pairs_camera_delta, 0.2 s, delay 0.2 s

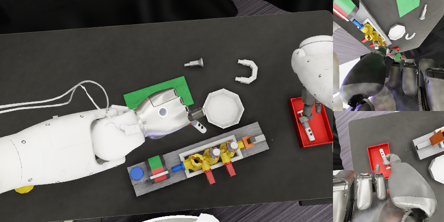R 417 7 896, 14 89 43, -75 38 -54, 35, tips -51 -76 200, -47 -118 198, -28 -76 99, -8 -78 92, 10 -84 81. L 50 14 758, 34 -4 94, 73 -61 -29, 25, tips -43 83 198, -42 118 199, -19 77 101, 2 79 94, 19 86 84. Camera 956, 0 -25 -97

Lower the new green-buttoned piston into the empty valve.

R: position x=+0 y=+0 z=+0 grip=+2 thumb thumb_x=+0 thumb_y=+0 thumb_z=+0 index index_x=+0 index_y=+1 index_z=+0 | L: position x=+15 y=+24 z=+7 rotation rx=+8.5 ry=-5.8 rz=+11.7 grip=-25
